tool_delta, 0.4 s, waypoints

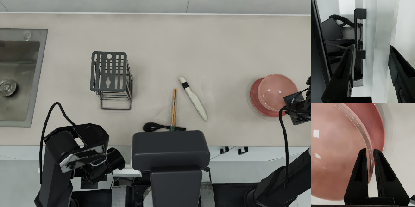R 486 871 281, 9 95 29, 33 25 -91, 6. L -237 972 59, -33 94 4, -1 -4 100, 37. Camera 939, 1 94 33, 100 -1 0

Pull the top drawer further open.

R499502504500500500494 L511495483502501502499
